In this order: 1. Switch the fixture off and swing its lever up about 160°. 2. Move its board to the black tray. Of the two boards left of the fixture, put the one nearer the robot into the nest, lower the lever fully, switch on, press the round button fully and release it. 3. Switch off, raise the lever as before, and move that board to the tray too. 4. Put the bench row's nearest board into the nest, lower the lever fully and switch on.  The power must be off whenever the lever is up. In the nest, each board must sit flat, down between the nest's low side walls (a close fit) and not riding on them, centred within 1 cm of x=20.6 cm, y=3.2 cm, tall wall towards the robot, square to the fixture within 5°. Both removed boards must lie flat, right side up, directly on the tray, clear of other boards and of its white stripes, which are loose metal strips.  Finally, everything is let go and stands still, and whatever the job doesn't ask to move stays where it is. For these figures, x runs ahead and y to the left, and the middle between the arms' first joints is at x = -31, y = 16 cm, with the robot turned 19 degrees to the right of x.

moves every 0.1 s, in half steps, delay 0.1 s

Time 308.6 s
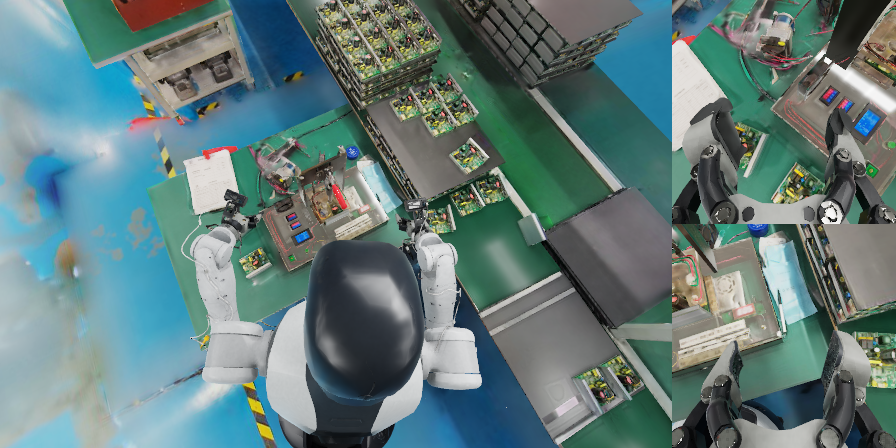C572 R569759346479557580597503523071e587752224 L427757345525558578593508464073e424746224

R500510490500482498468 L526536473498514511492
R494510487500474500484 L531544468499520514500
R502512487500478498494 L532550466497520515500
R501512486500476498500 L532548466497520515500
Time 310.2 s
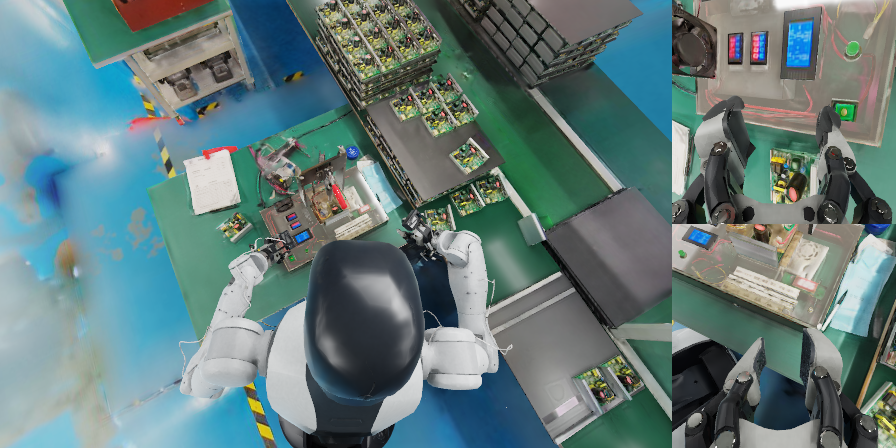C572 R562766335432556546557502582033e611741228 L451792321535574557551536422060e411736209

R493512481502464500500 L512522486499508506500
R495512483502462498500e552452541 L508514490499504504500e485492505
R493510485500464498500e595394556 L501506496e485492505
R497514482499464496500
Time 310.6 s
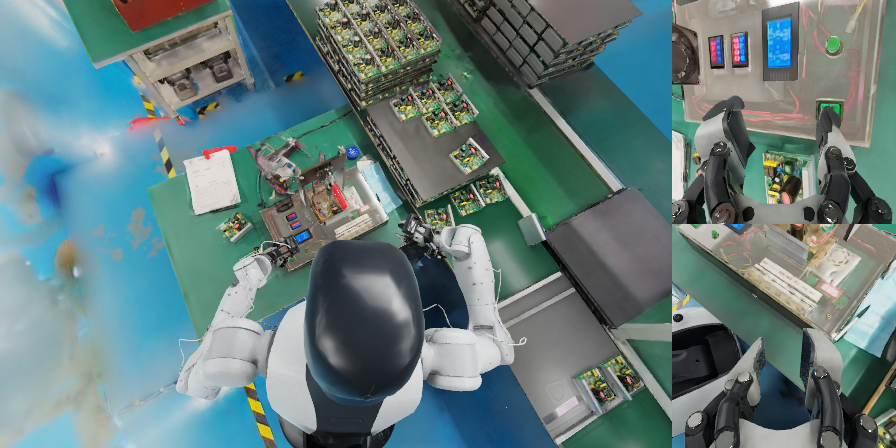C572 R559767331421555529535501594033e620733234 L453795318535576555547537420060e409735209

R507520481499468492500
R506514487499474494500
R504508491501480496500
R503506493501480496500
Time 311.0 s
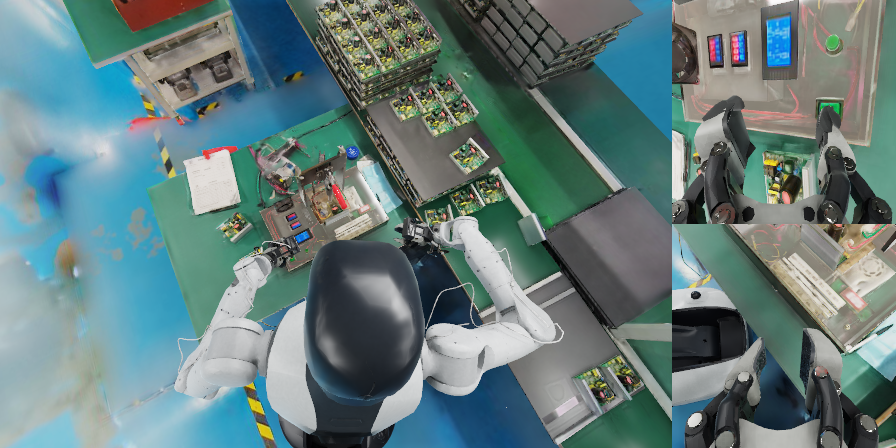C572 R557770327418556512515501599033e633712247 L453796318535576555546537420060e408734209

R501506492502478498500e506436554
R506500499501486496500
R507500503501492496500
R500500498500490500500
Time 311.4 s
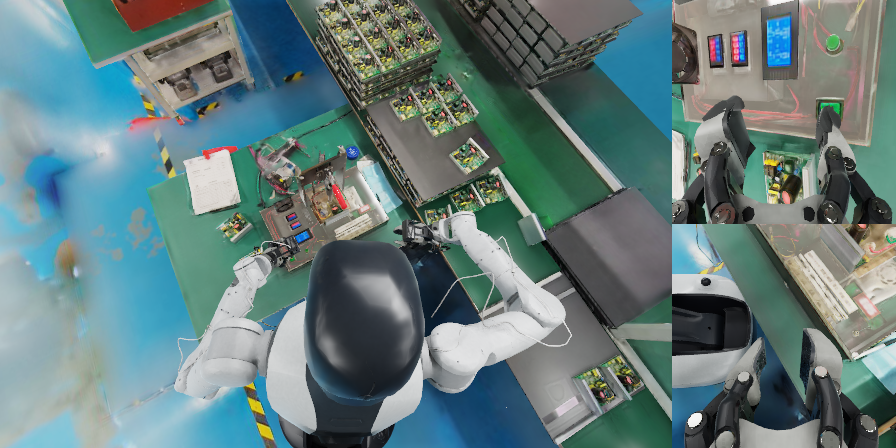C572 R557771325418557502503500600033e634702255 L453795318535576555546537420060e408734209

R500502498500494500500
hold
hold
hold
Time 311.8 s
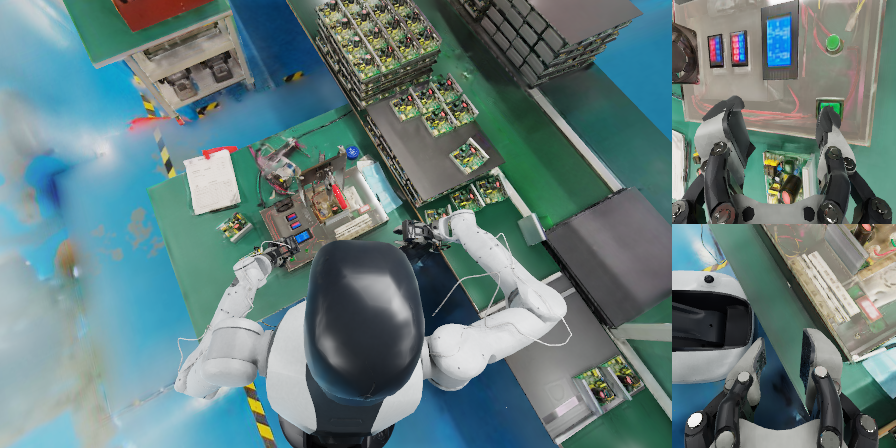C572 R557771325418557500500500600033e633700257 L453795318535576555546537420060e408734209

hold
L500512498
L497524496
L497536496
L497540496
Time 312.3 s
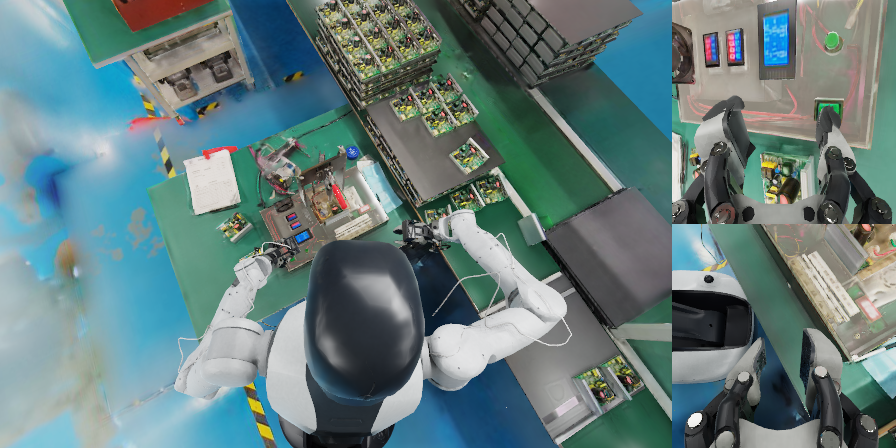C572 R557771325418557500500500600033e633700257 L453798318535576555547537420060e408734209

L498534498
L500526498
L500514500
L500508498
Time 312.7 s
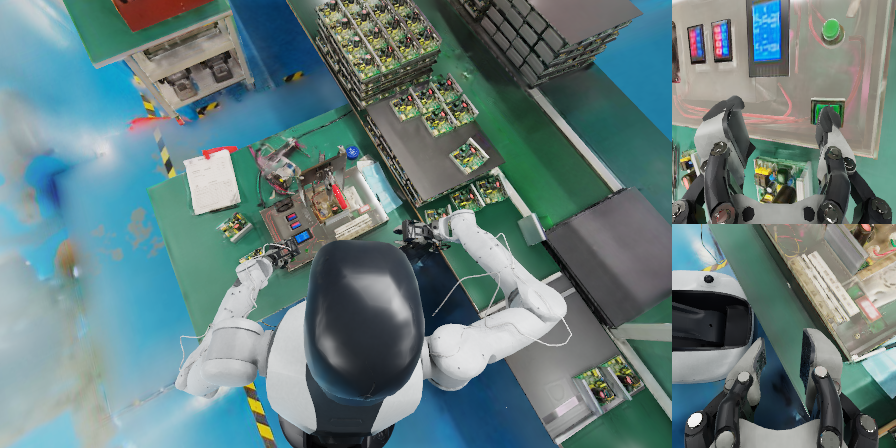C572 R557771325418557500500500600033e633699257 L452804318535575556547538420060e409735210

L501494496
L501484496
L502456498
L500436500
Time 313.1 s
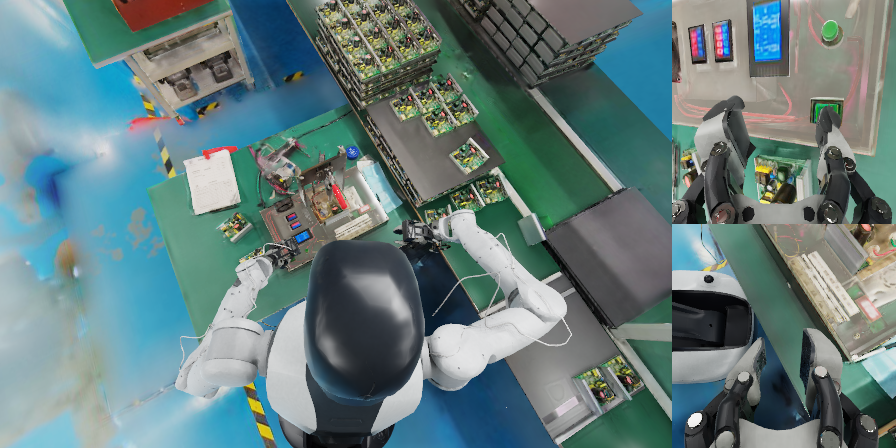C572 R557771325418557500500500600033e633699257 L453801318535576555547537419060e408735210

L498444500
L500462500
L500484498
L500494500e492494501
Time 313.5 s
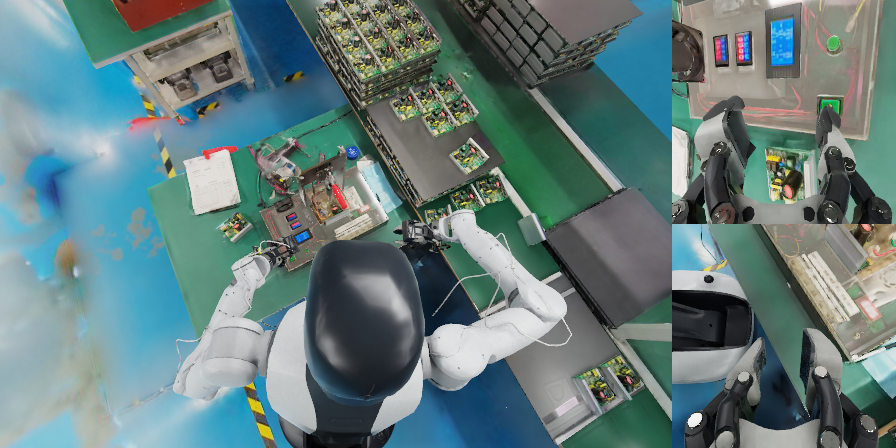C572 R557771325418557500500500600033e633699257 L453792318535576555547537420060e408734209

hold
hold
hold
hold
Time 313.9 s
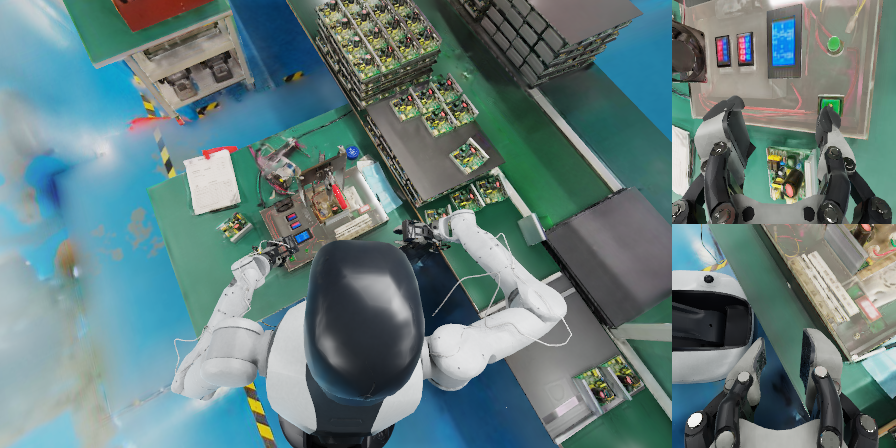C572 R557771325418557500500500600033e633699257 L452792318535576555546537420060e407733209

L509490503504504499500
L516482507508506499500
L531462517518512499500
L545446524526518499500
L558434528530522499500
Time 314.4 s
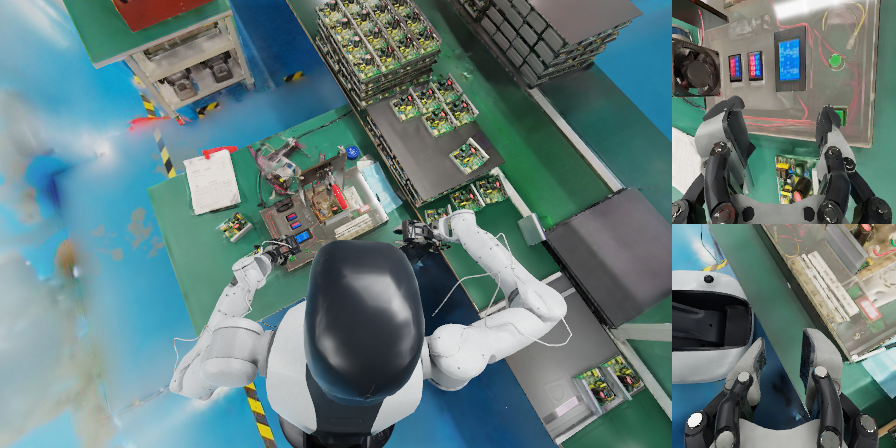C572 R557771325418557500500500600033e633699257 L457787320539570559542544420060e406733210

L562428529532522498500
L565424531532522498500
L565426531532524498500
L563424533534524496500
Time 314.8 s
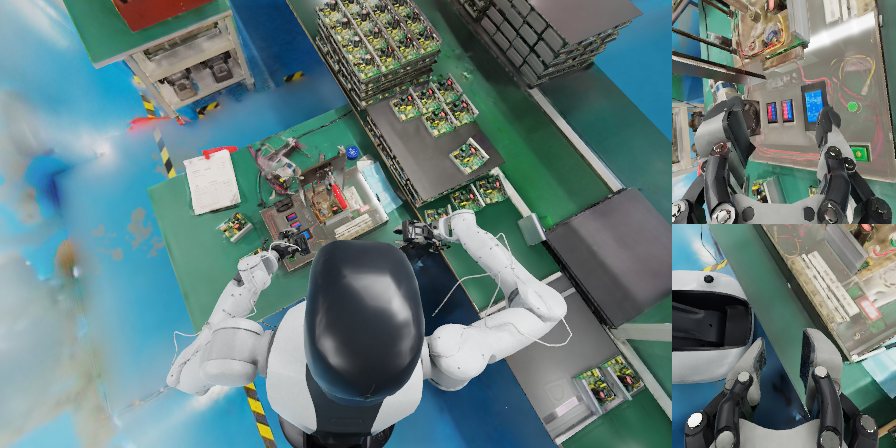C572 R557771325418557500500500600033e633699257 L469773326550556567530561427060e404732213

L563426531534524498500
L563426531532522498500
L565426531532522498500
L563426533534522498500
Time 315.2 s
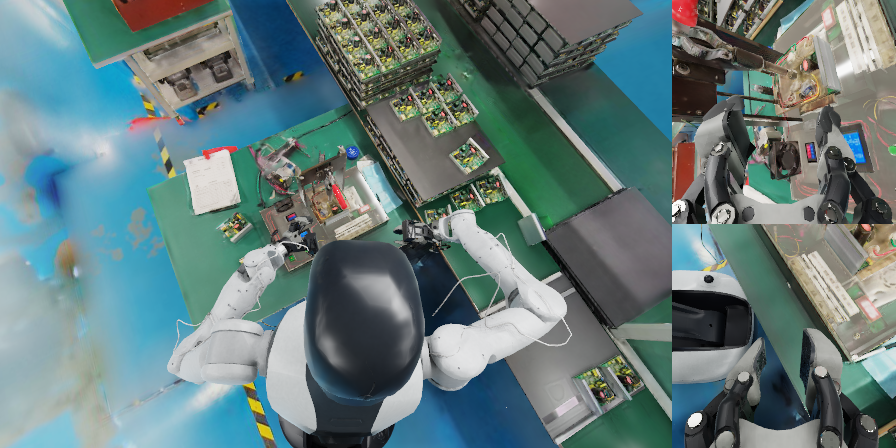C572 R557771325418557500500500600033e633699257 L482758333562539569521576439060e403733221

L561428534534522498500
L564432537532522498500
L568434541530522497500
L567458545520514498500
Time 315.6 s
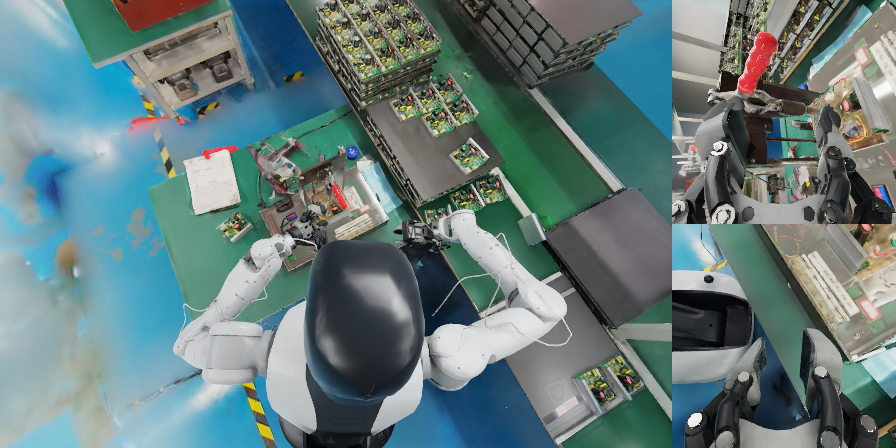C572 R557771325418557500500500600033e633699257 L495744339573522565513588455060e404736232

L561482548510506500500
L544494533504504499500
L543500535
L551506544
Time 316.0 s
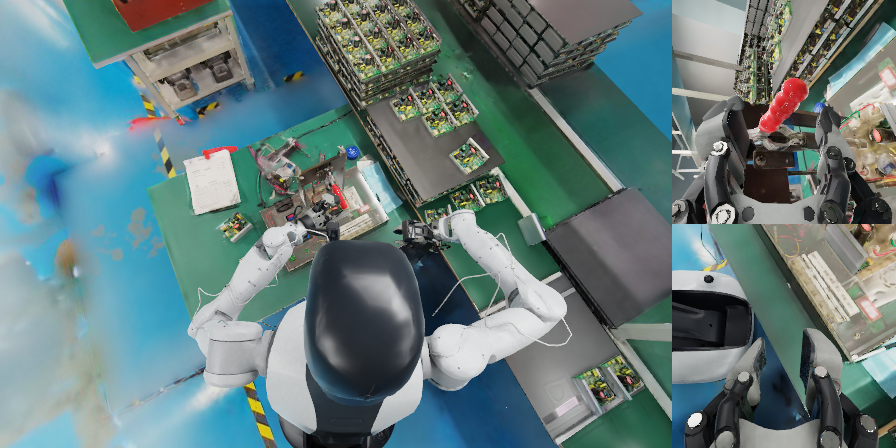C572 R557771325418557500500500600033e633699257 L505740347576517562512591461060e411739243

L540502531
L519470515488496490500
L505444505474494480500
L503428504471492475500
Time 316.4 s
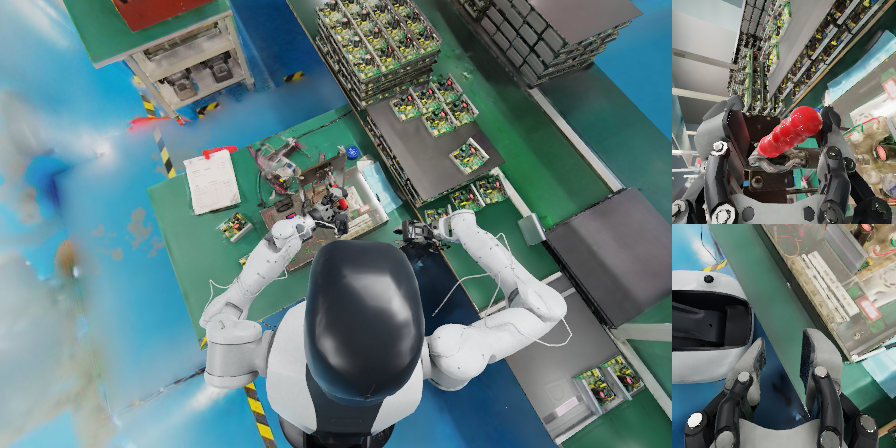C572 R557771325418557500500500600033e633699257 L511739352576519562516587454060e418741249

L499426506473492474500
L494430513475490474500
L489430518475490474500
L486432523473488474500e530500529
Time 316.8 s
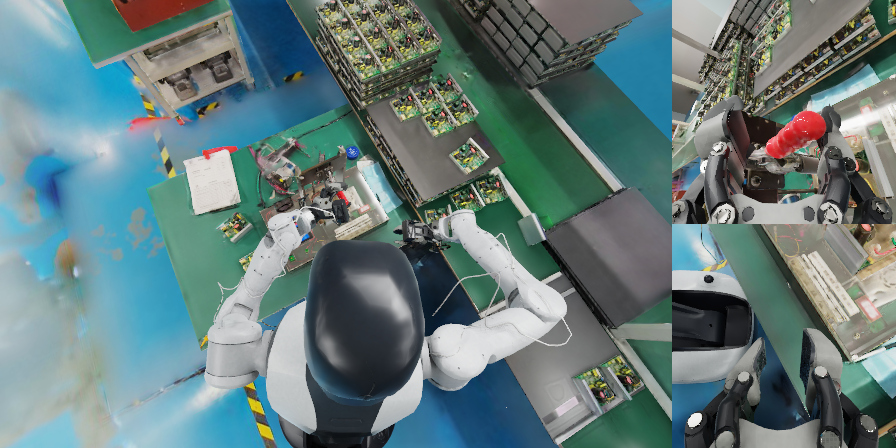C572 R557771325418557500500500600033e633699257 L512728352577521561531571437061e427744250

L481434530473488474500e517492538
L478442534474488478500
L475446539474488478500
L471452544471486477500e516486542
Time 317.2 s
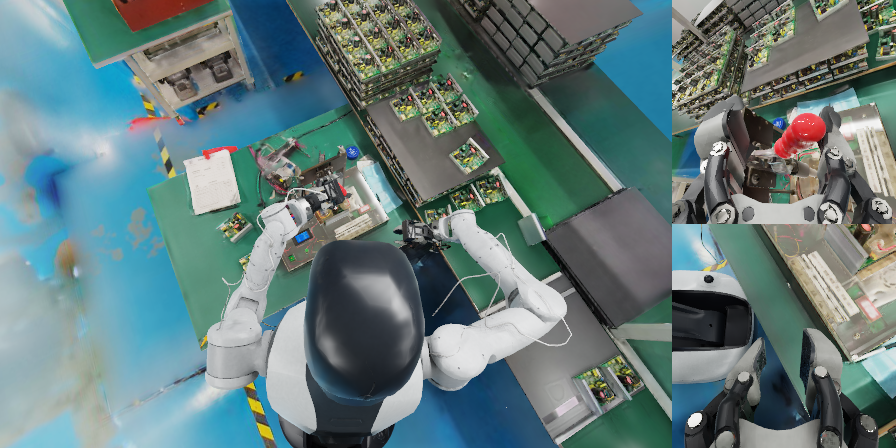C572 R557771325418557500500500600033e633699257 L510717356577521561547546425061e433744257

L470458546471486477500e508482543
L468468546472488479500
L466472549470486479500
L464478551470486479500
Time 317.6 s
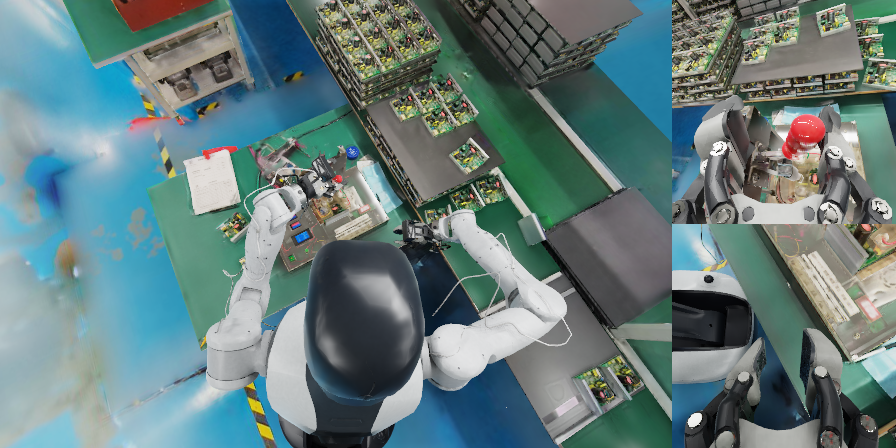C572 R557771325418557500500500600033e633699257 L506710362576522561556524421061e436741264

L465484553470486479500
L465492553467486477500
L465498553467486477500
L464504551468486479500
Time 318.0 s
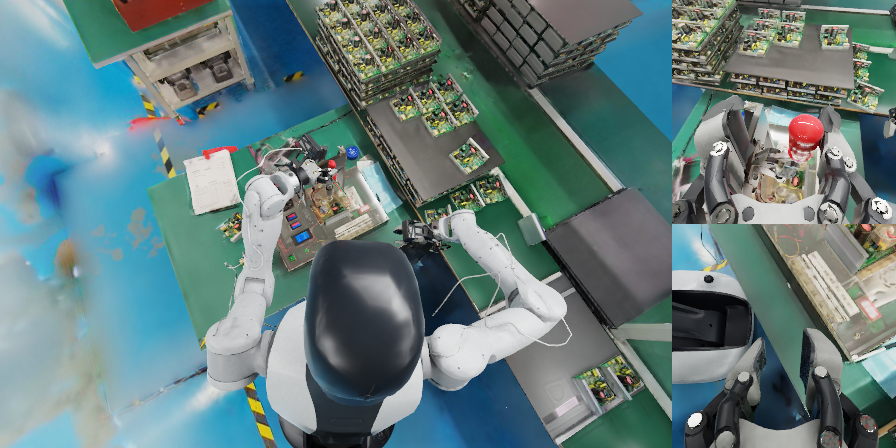C572 R557771325418557500500500600033e633699257 L501706371575523562564497423061e440738271

L466510551468486479500
L466516551468488479500
L468522548468488479500
L470528546466486480500
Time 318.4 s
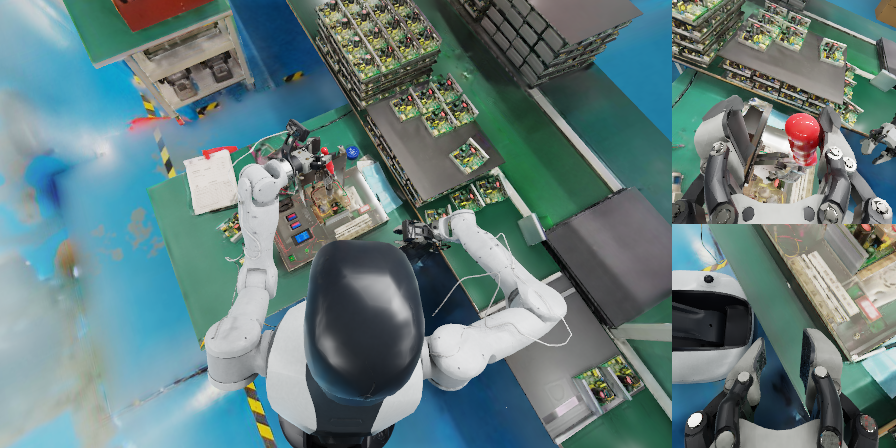C572 R557771325418557500500500600033e633699257 L495707381574525562567467433061e443734277

L471532544466486480500
L475538539468488479500e495486515
L478540534470490481500e492488512
L482532524480492489500
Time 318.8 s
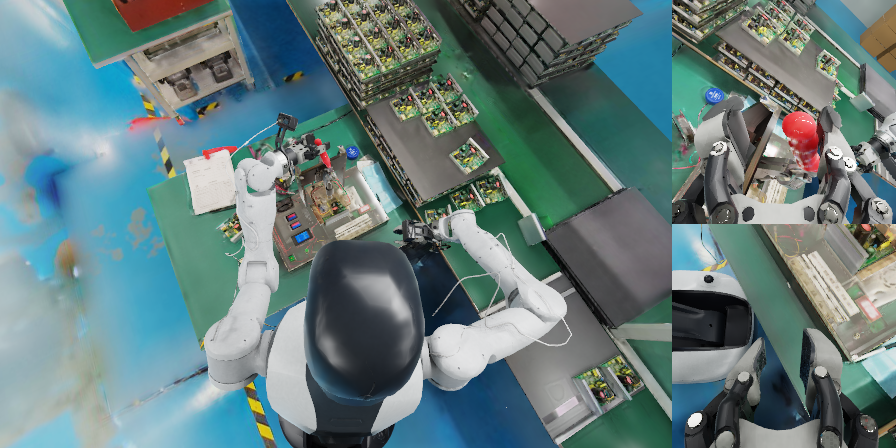C572 R557771325418557500500500600033e633699257 L491711388573526563565446446061e444731280

L487530517482494491500
L488532514482494491500
L490532514484494493500
L492528512487496494500
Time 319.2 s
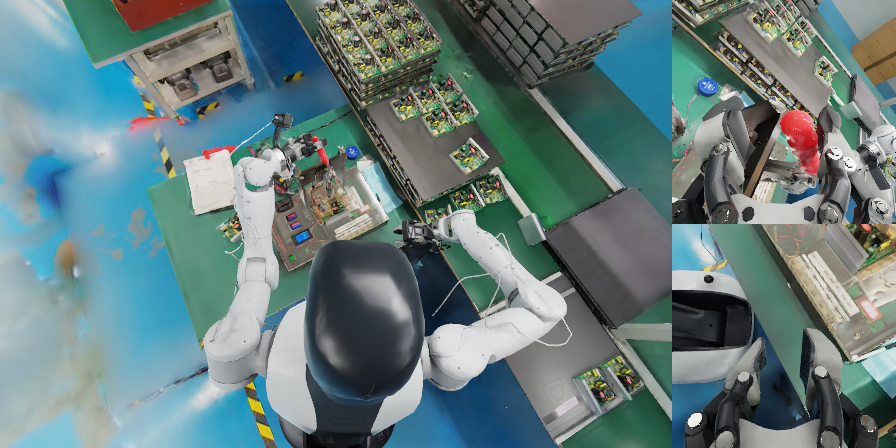C572 R557771325418557500500500600033e633699257 L489714391573527563563436456061e444730282

L493526507489498496500e490498502
L495524507491498497500e488498500
L495524507492498499500
L495526507491498497500
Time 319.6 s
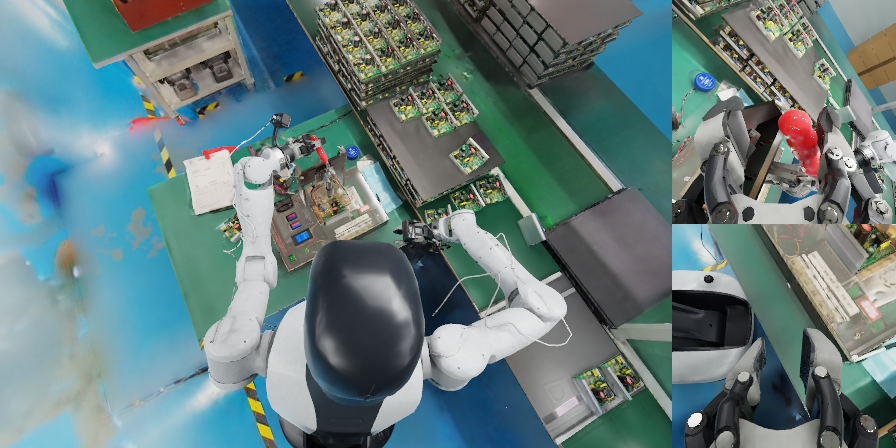C572 R557771325418557500500500600033e633699257 L488716393572528563561432460061e443729282

L497522505494498499500
L498518500
L500514498
L500514498
